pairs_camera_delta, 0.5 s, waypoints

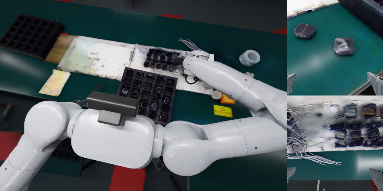R 258 -209 701, 14 -33 93, -97 -23 6, 82. L -399 70 811, 53 -38 75, 73 65 -18, 83. Camera 864, 0 -28 -96

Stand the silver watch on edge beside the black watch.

R: position x=+0 y=+0 z=+0 grip=+1 | L: position x=+65 y=-25 z=+24 rotation rx=+2.6 ry=+2.4 rz=-0.4
